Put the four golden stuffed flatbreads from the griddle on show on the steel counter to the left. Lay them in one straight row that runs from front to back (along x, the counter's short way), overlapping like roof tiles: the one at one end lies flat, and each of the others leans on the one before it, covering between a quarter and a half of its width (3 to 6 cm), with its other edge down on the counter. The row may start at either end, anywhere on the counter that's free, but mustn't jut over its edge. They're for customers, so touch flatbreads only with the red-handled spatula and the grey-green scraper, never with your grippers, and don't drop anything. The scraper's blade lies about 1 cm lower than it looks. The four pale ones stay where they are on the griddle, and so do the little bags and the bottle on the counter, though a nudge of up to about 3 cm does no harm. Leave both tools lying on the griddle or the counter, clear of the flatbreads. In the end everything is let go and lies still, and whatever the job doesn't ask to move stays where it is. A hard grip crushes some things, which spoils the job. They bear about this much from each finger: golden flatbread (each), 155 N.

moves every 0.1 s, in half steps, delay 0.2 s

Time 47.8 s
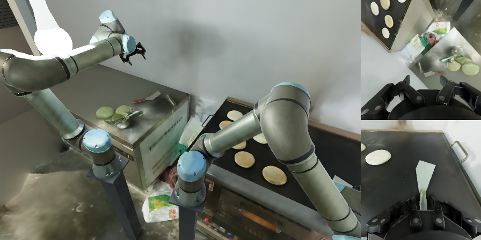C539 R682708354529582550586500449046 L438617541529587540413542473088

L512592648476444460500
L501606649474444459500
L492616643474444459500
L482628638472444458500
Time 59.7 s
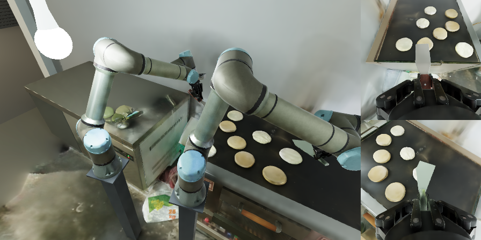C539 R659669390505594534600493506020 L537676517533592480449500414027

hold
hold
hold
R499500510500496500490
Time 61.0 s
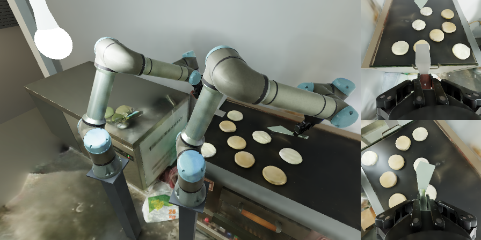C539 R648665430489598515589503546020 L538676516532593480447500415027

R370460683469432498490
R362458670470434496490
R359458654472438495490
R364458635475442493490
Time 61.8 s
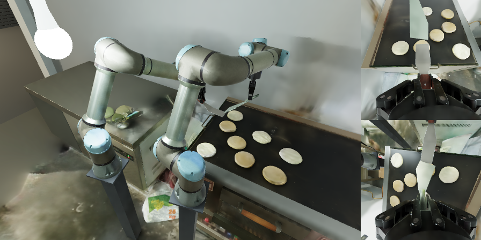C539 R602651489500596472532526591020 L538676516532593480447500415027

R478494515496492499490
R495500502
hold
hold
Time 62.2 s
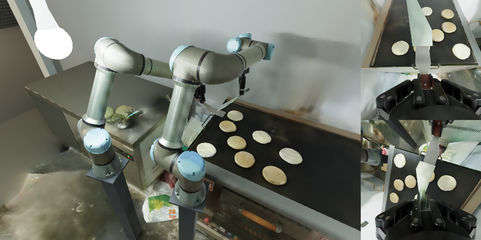C539 R593648496505595468522530593020 L538676516532593480447500415027

hold
R494546506
R477630517
R466664518
R475606510
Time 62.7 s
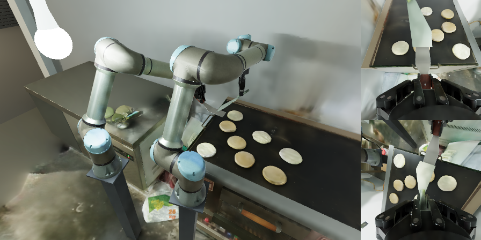C539 R592653496505595468522530593020 L538676516532593480447500415027

R493530502
hold
hold
hold
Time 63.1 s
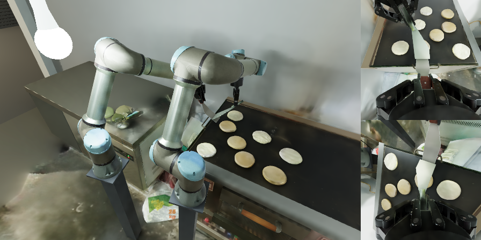C539 R589670498505595468522530593020 L538676516532593480447500415027

R567502466498498493490
R685502395491498482490
R728500357486500478490
R644498402490502486490
R540502470495500496490
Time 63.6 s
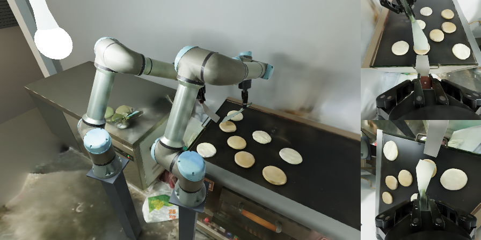C539 R614670483514592464524532592020 L538676516532593480447500415027

hold
hold
hold
hold
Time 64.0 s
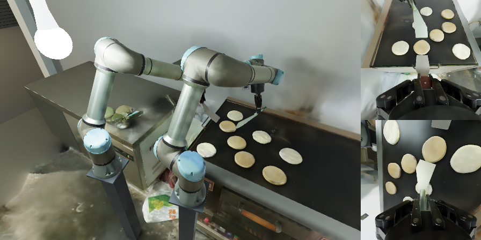C539 R619670480515591462525533591020 L538676516532593480447500415027

L496524505496500494490
L489566513486500478490
L484582516482500473490
L487556508487500483490
L496518501496500494490
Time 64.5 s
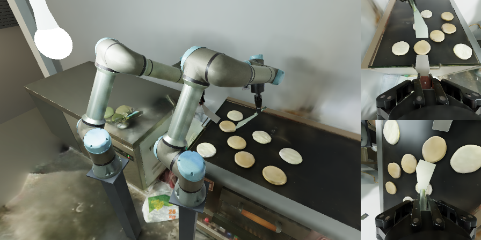C539 R619670480515591462525533591020 L537684518542587474447500415027

L498506499
L498506499
L498504499
L500504500
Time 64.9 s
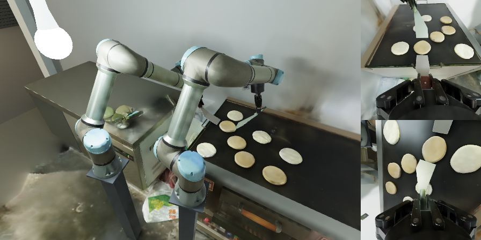C539 R619670480515591462525533591020 L536686518544586473447500415027

hold
L500504500
L500504500
hold
L500506500
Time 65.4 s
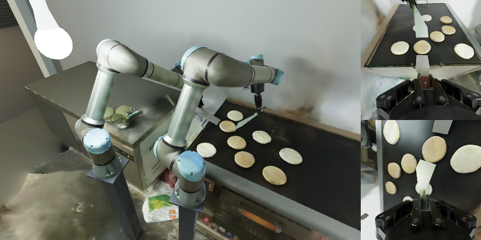C539 R619670480515591462525533591020 L536686518544586473447500415027

L500506500
L500506500
L498504499
L498506499
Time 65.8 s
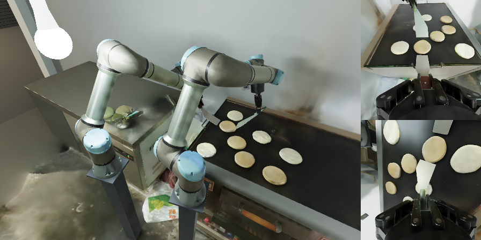C539 R619670480515591462525533591020 L536687518544586473447500415027

L498504499
L500504500
L500506500
L500504500
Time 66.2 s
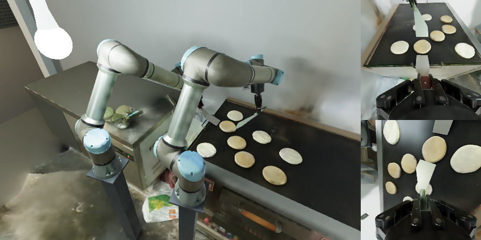C539 R619670480515591462525533591020 L536688518544586473448500415027

L500504500
L501506498
L501504498
L499506497
L500500500
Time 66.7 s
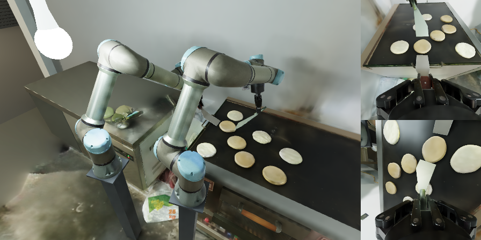C539 R619670480515591462525533591020 L536688518544586473447500415027

hold
hold
hold
hold
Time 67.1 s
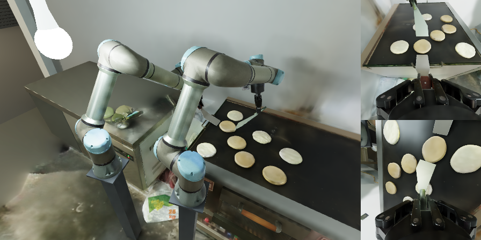C539 R619670480515591462525533591020 L536689518544586473447500415027

R498510499501500498490 L498500499
R496522501499500496490 L496498501
R494532500 L496498501501500503490
R496532501499498496490 L496496501
R498530499 L497494501
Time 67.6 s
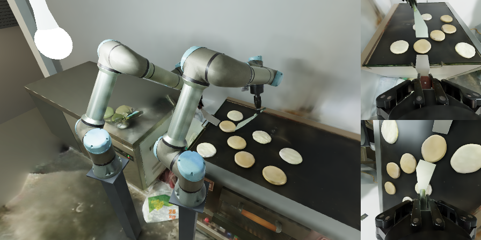C539 R619672480517591462525533591020 L536689518544586473447500415027

R498526499499498496490 L500494500
R495516502 L510498495
R490508505 L518500491499500496490
R487502508 L524506487496500492490
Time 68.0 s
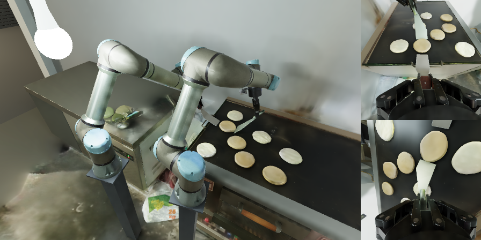C539 R619677480519591462525533591020 L536689518543586473448499415027

R485502507 L520512486494500492490
R485502507 L518518485493500489490
R485502507 L517518487493500489490
R485500507 L519520488492500487490
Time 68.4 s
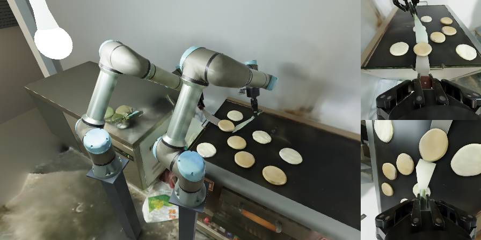C539 R617678481520590462525533591020 L539690516547584471448500415027

R485500507 L518520490491500488490
R485500507 L519518488493500489490
R485500507 L520514486496500492490
R485500507 L522506485
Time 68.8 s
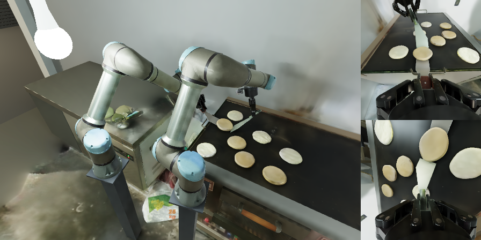C539 R614678483520590462525533591020 L543693514553578467447500415027

R485498507 L526502481
R490494505 L517492489495500496490
R495488502 L508486494494500492490
R500478500 L500472500492498487490
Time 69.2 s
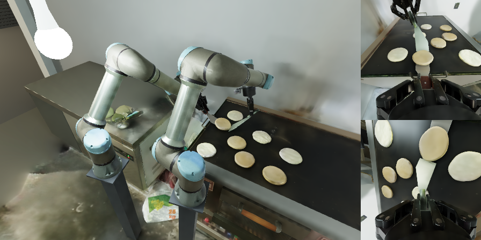C539 R611678484519590462525533591020 L547694511555576466447500415027

R503472499 L497464503491496484490
R506466496 L491450507491490484490
R508464494 L488442509493486485490
R509466493 L487446508495484490490
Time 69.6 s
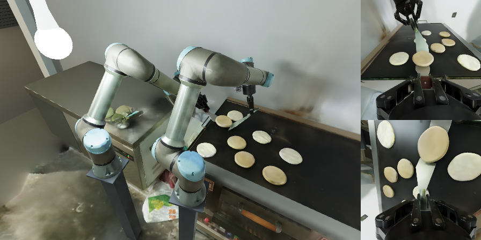C539 R612675484519590462525533591020 L547690512561570463449500414027

R508470494 L487456508496484492490
R506480496 L492474506498490495490
R503490497 L495486502
R501496498 L500496500
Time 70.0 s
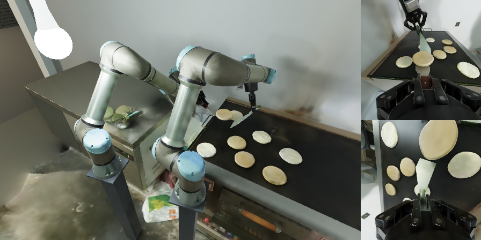C539 R613670483519590462525533591020 L545681513569565467457500410027

R501496498
R501496498
R499496497
hold
hold
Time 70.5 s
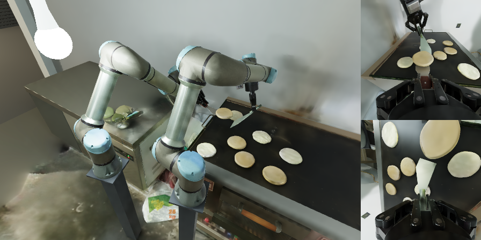C539 R613669483519590462525533591020 L544681513570564468458500409027

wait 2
L490490511500492500490
L480480521499482497490
L463464540499470497490
L453456549501464498490
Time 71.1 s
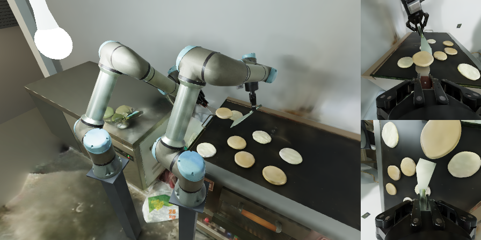C539 R613669483519590462525533591020 L543680514571564470461500408027

L439446566502462501490
L433440572502460501490
L438444567500460500490
L447450556500460500490
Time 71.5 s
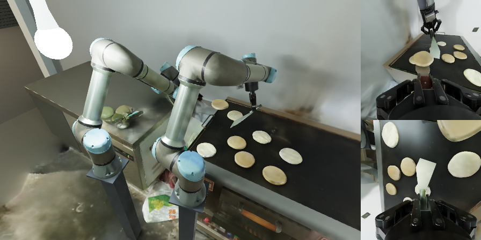C539 R613669483519590462525533591020 L534672524576563486482500402027

L463480538500472500490
L473500529500482500490
L482520521500490500490
L479522522500490500490
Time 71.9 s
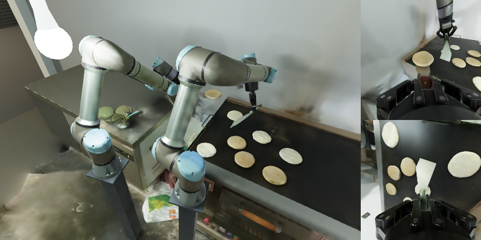C539 R613669483519590462525533591020 L525664533578563503504500400027

L480522521500490500490
L480522521500488500490
L480522521499488502490
L483518517499490502490
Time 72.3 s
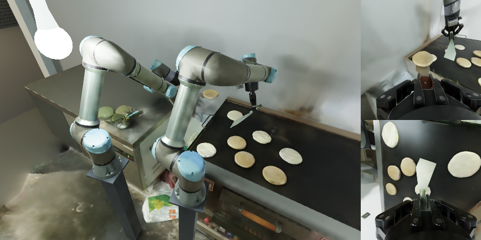C539 R613669483519590462525533591020 L522668537577563509511500401027

L483518517499492502490
L483520517500492500490
L479522522500490500490
L480522521500488500490
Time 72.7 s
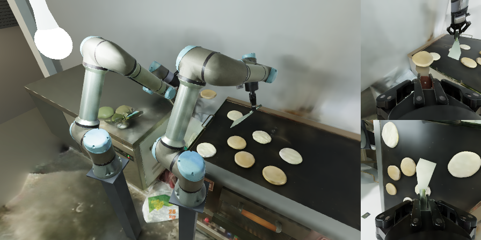C539 R613669483519590462525533591020 L519671540576563513517500401027

L480522521500488500490
L480522521500490500490
L479522522499490502490
L483518517499492502490
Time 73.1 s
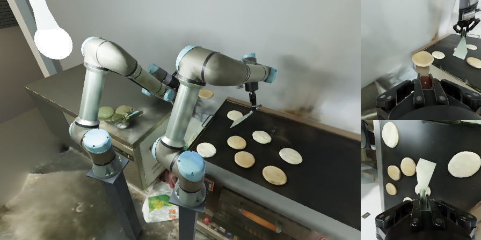C539 R613669483519590462525533591020 L515674543576563518523500403027

L484518516499490502490
L483520517500490500490
L480522521500488500490
L479522522500490500490
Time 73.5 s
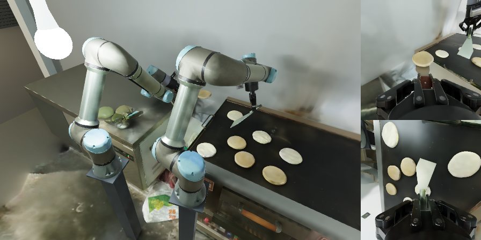C539 R613669483519590462525533591020 L512678547574564522529500404027

L480522521499490502490
L480522521499490502490
L480522521500488500490
L483518517500490500490
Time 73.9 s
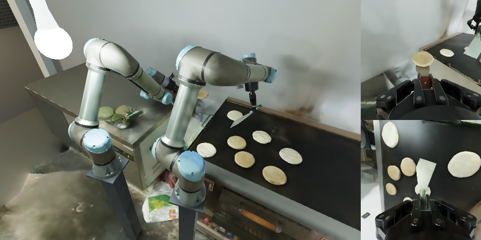C539 R613669483519590462525533591020 L509681550572564526534500406027

L483518517500490500490
L481518517499492502490
L478522520499490502490
L478522520499490502490
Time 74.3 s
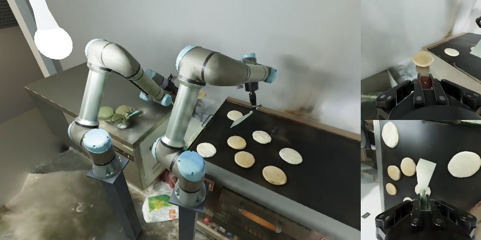C539 R613669483519590462525533591020 L506684553571564531540500408027

L480522521500488500490
L480522521500488500490
L480522521500488500490
L483518517499492502490
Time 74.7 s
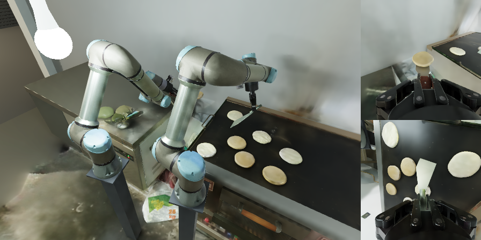C539 R613669483519590462525533591020 L502687557568564535546500411027

L483518517499492502490
L483518519499490502490
L479520522500488500490
L480520521500490500490
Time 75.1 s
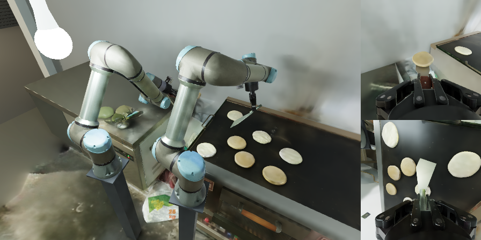C539 R613669483519590462525533591020 L499691560565564540552500415027

L478522520500490500490
L480522521499490502490
L479520522499488502490
L483516517500490500490
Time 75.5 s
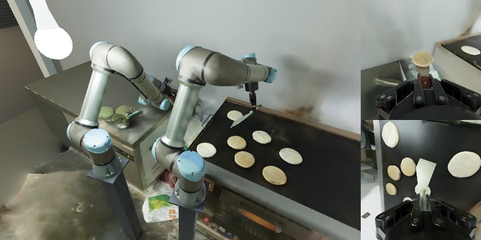C539 R613669483519590462525533591020 L496694563563564543557500418027

L483516517500490500490
L483518519500492500490
L480522521499490502490
L479520522500490500490
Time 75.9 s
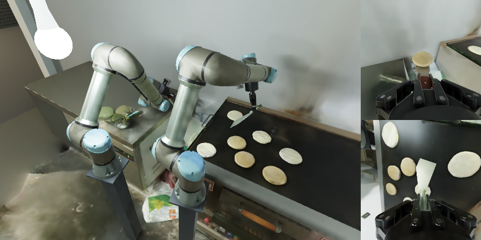C539 R613669483519590462525533591020 L493697566560565547562500421027

L480520521499488502490
L479520522500488500490
L480520521501488503490
L485516518500492500490
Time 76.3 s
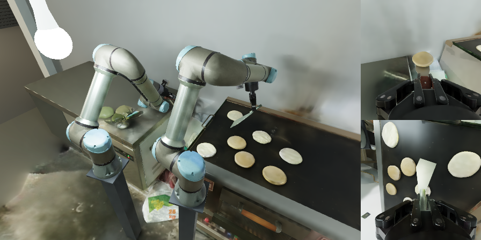C539 R613669483519590462525533591020 L489700570557565550567500426027

L483516517499492502490
L483518519500490500490
L480522521499488502490
L480520521500490500490
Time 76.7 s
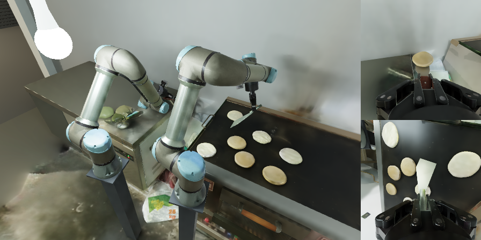C539 R613669483519590462525533591020 L486703573553566554571500430027

L480520521500490500490
L479520522500490500490
L479520522499488502490
L483516517499490502490
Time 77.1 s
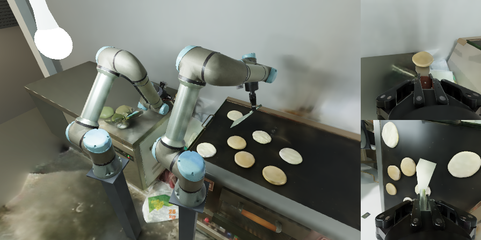C539 R613669483519590462525533591020 L482707576549566557575500434027

L484518516499490502490
L483518517500492500490
L479520522500490500490
L478520522500490500490
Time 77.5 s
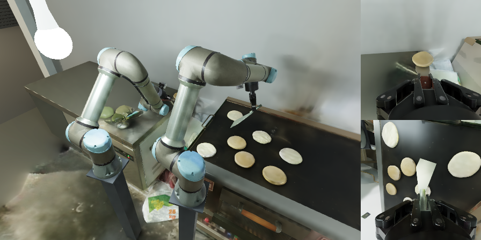C539 R613669483519590462525533591020 L479710579545566560579500439027

L480520521499488502490
L480520521499488502490
L480520521497488501490
L483518517498492499490
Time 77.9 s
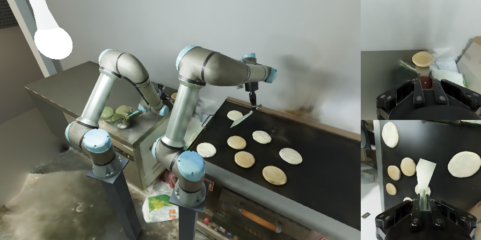C539 R613669483519590462525533591020 L475714583540567563584500446027

L481518517500492500490
L481518519499490502490
L480520521499488502490
L480520521497488501490
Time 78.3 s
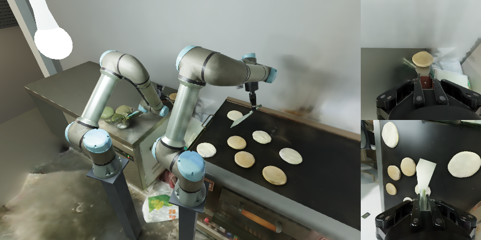C539 R613669483519590462525533591020 L472717586537567564587500450027

L480522521499490502490
L478520522499490502490
L478522520499490502490
L482518515498490499490
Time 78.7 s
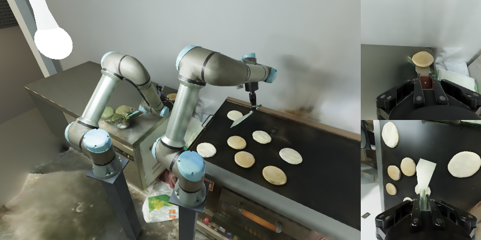C539 R613669483519590462525533591020 L469720589532568566590500456027

L492522512493494502490
L499528510487498506490
L501526509487500506490
L490492482477500511490
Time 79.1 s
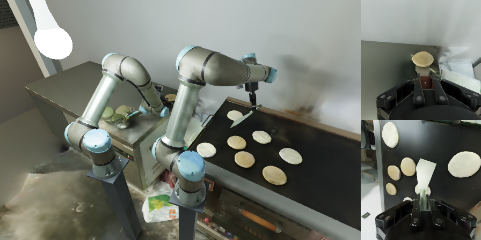C539 R613669483519590462525533591020 L467723592529570566592500460027

L479462457468500514490
L479456452470500513490
L485474465485500507490
L486488472492500504490
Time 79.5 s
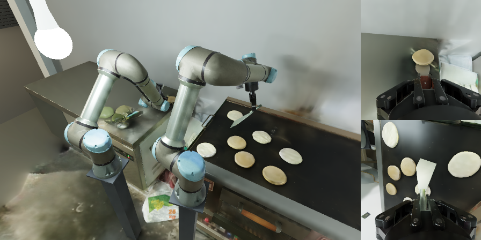C539 R613669483519590462525533591020 L465720587523583552592500460027

L486486472492500504490
L488486473490500503490
L491490478492500504490
L489494477
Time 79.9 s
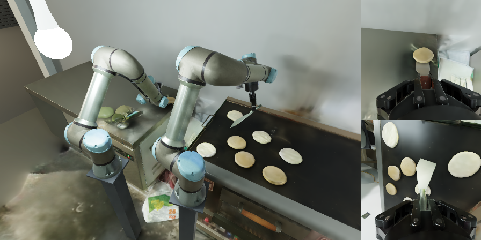C539 R613669483519590462525533591020 L462718582521585548592500460027

L488498475
L487496470
L489496471
L492496480
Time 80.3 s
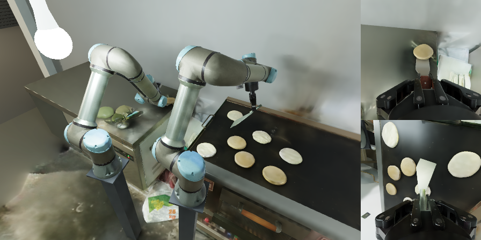C539 R613669483519590462525533591020 L460718577520587545592500460027

L492498480
L491496478497500501490
L489496471
L488496473
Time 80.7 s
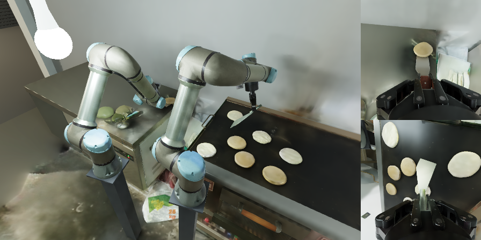C539 R613669483519590462525533591020 L458717573520587545592500460027

L493498478
L483464458
L473432433
L475440445
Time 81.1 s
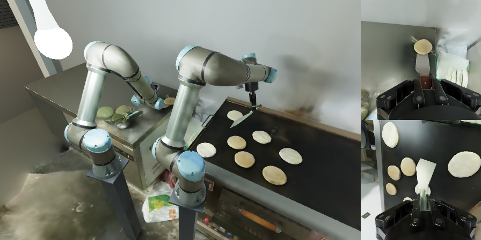C539 R613669483519590462525533591020 L456716568520588544592500460027

L491476478
hold
hold
R512500477
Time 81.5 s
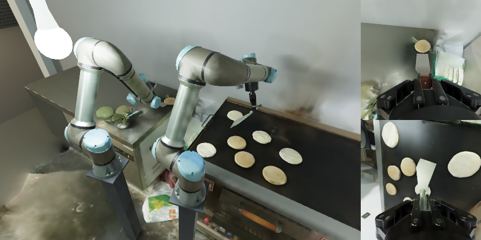C539 R613669483519590462525533591020 L453708560520587544592500460027

R540500416
R566502343
R567504297
R550506301
R527504357
